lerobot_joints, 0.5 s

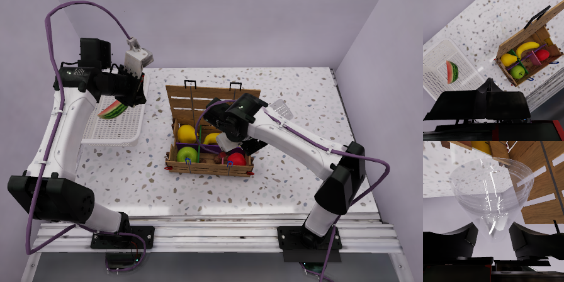R joints 51 101 96 -85 41 -66, 299 -152 237, 51 -42 -75, 81 51 27, 71. L joints -3 88 94 -57 24 26, 367 226 269, 56 -43 -70, -61 -79 0, 0. Camera -118 14 850, 50 0 -87, 0 -100 0
{"right_j1.pos": 50.7, "right_j2.pos": 101.3, "right_j3.pos": 96.4, "right_j4.pos": -85.1, "right_j5.pos": 41.1, "right_j6.pos": -66.1, "right_grip.pos": 82, "left_j1.pos": -3.1, "left_j2.pos": 87.9, "left_j3.pos": 94.3, "left_j4.pos": -57.0, "left_j5.pos": 23.8, "left_j6.pos": 25.6, "left_grip.pos": 0}

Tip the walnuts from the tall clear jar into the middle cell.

{"right_j1.pos": 42.0, "right_j2.pos": 90.3, "right_j3.pos": 84.7, "right_j4.pos": -72.0, "right_j5.pos": 36.2, "right_j6.pos": -57.3, "right_grip.pos": 63, "left_j1.pos": -3.1, "left_j2.pos": 87.9, "left_j3.pos": 94.3, "left_j4.pos": -57.0, "left_j5.pos": 23.8, "left_j6.pos": 25.6, "left_grip.pos": 0}
